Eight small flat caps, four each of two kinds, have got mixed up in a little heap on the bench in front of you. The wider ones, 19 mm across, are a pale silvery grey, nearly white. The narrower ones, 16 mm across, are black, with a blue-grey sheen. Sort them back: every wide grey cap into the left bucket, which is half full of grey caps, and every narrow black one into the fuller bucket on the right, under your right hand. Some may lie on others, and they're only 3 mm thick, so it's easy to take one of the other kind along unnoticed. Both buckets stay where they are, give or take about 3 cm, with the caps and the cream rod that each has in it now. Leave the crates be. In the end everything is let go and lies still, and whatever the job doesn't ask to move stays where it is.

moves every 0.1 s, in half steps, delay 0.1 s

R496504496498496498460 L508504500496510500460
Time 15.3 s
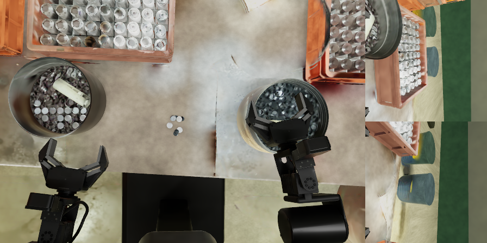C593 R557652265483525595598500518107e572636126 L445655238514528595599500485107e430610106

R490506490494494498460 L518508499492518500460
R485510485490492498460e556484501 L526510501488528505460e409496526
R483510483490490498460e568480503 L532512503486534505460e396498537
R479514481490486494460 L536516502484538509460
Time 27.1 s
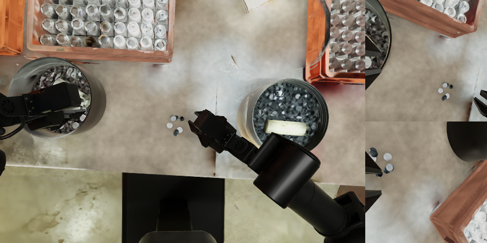C593 R514689246451580536559500580023e599642175 L440664254536593509526500403017e373601185

R474530505496492494500e486504543 L424516503495476516500
R478532507496492494500 L432530503495476514500
R476532503498494494500 L436538503495476512500
R478532505498494494500 L450550500494480508500
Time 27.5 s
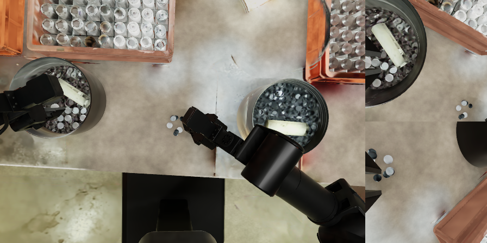C593 R510696247454583531556500583023e596643182 L426668255524596511541500409017e372598184

R478534501496494494500 L458558502494484506500
R482532505498494494500 L470562499496488506500
R484526503 L482556499496492504500
R488520503500496498500 L490546498496494502500
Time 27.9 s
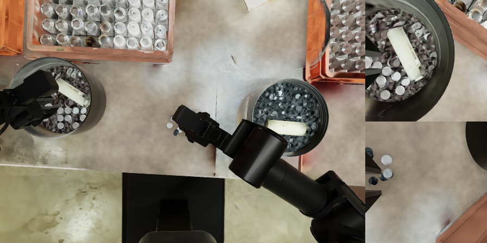C593 R507703247456585527553500585023e593644186 L419677256519598511549501413017e373601183

R492512502 L494524500
R494508504 L496518504
R494510502 L494520504500498502500
R494510500500498498500 L496524500
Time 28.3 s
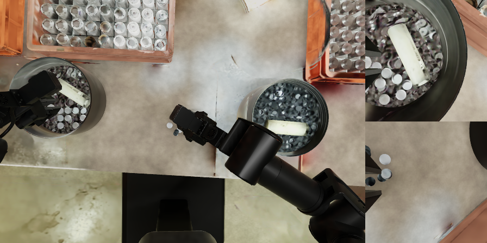C593 R505706247456586526552500586023e592644187 L417684255517598510552500414017e374605183

R494508500e499496516 L498518502
R494506504e501496516 L496516502
R498506504 L496516502500500502500
R498508502 L496516502
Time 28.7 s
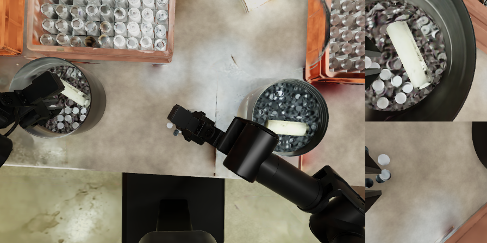C593 R504708247457586526551500586023e592644189 L417688255516598510552500415017e375607183

R496506502500498498500 L498514502
R498504502 L498508502
R496498502
hold
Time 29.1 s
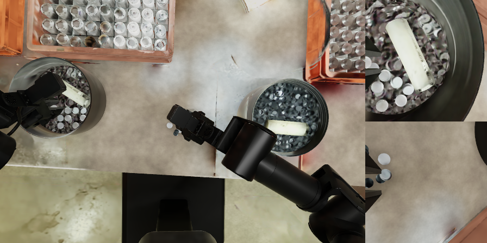C593 R504709247457587525551500586023e591644190 L417690255516598509552500415017e375608184

R496498502
hold
hold
hold
hold
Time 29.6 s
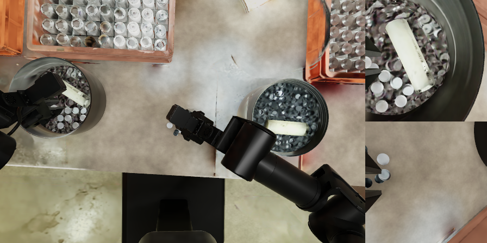C593 R504709247457587525550500586023e591644190 L417690255516598509552500415017e375608184

R500506500 L500500502500500500514
R502512500 L500500500500500500508
R502516500 L500498500500500500505
R502516500
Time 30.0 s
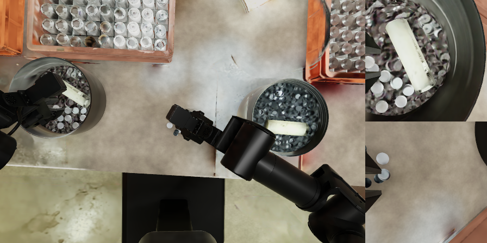C593 R504710247457587526550500586023e591644190 L416690255516598509552500415026e375608184

R504516500
R502510500
R502506500
hold
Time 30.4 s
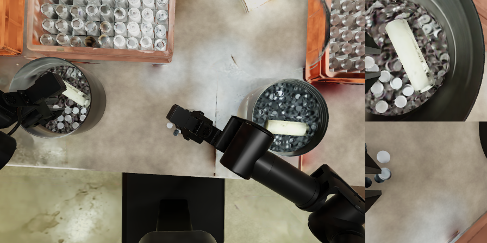C593 R504713247457587525550500586023e591644190 L416690255516598510552500415026e375608184

R502504500
hold
R502504500
R502504500
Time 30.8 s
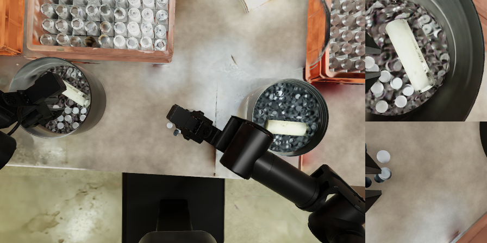C593 R504713247457587525550500586023e591644190 L416690255516598510552500415026e375608184

R502504500
R502506500
R500500500
hold
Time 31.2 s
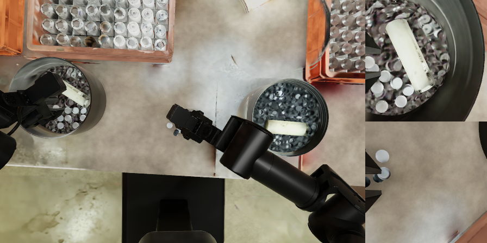C593 R504713248457586526550500586023e591644190 L416690255516598510552500415026e375608184

hold
hold
hold
R500502500500500502487 L502488500502502498500
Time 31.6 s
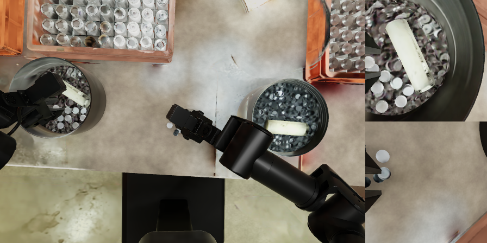C593 R504713247457587525550499586023e591644190 L416690255516598510552500415026e375608183

R500502500500500502487 L506478500504506496500
R502502498500500500491 L510470500504508494500
L518466495504508494500
L522464495504508494500
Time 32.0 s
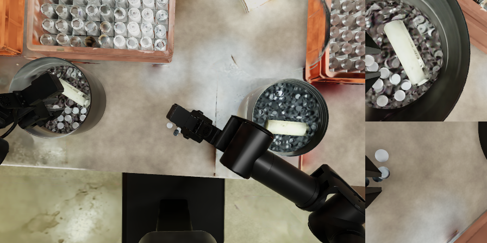C593 R504713248457586526550499586014e591644190 L418685255520597511549500413026e374604182

L526468495506510494500
R500498498500500500505 L528470495504508494500
R500492498 L528470493504508494500
R512470499500502502500 L530470495504508494500
